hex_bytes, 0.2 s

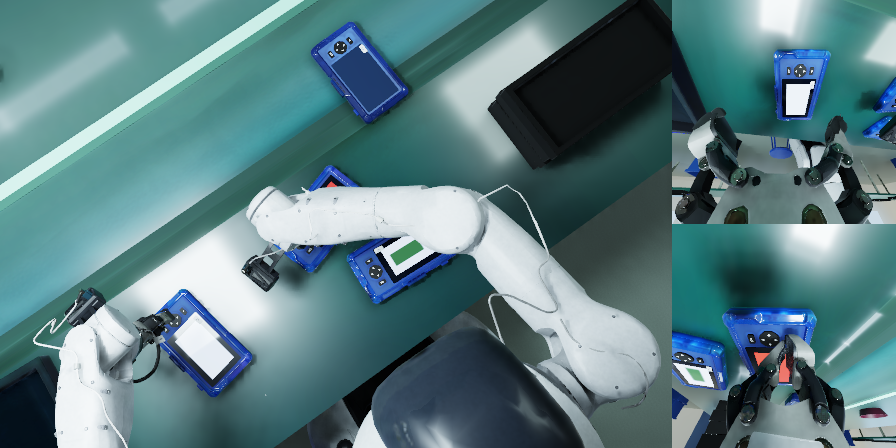R -96 1403 171, 1 100 -1, -78 1 62, 0. L -359 1281 -44, 0 100 -1, 68 1 73, 120. Camera 1445, 0 99 14, 100 0 0

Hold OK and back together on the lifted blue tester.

7FF77F7F47F47EE7FDCEF80080080080080080000D
